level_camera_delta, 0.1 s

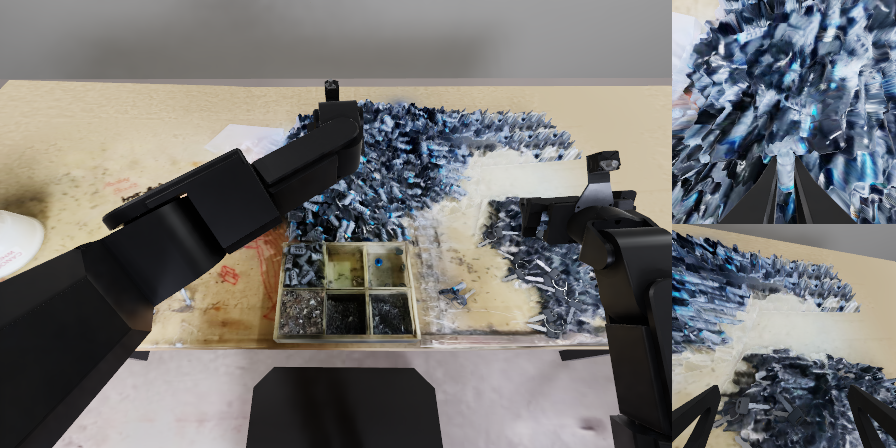R 377 427 291, 12 56 82, 98 -18 -2, 99. L -5 472 446, -4 89 46, 100 0 9, 12. Base. Camera 567, 0 87 50, 100 0 0

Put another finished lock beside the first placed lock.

R500500500500500500500 L503495491495499498488 B500500500
